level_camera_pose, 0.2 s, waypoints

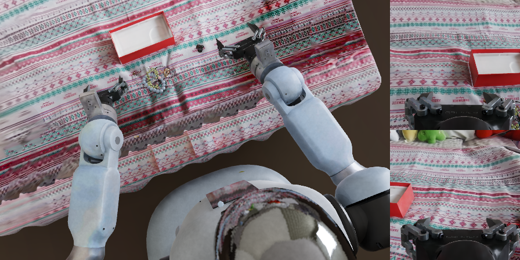R 108 1203 487, -38 58 72, 88 0 47, 103. L -266 1211 334, -14 72 68, 96 -7 28, 94. Camera 1307, 0 99 15, 100 0 0
R527801372462558572588500547103 L433803333486572568596493528094

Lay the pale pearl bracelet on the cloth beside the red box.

L438804336486585550593494536084
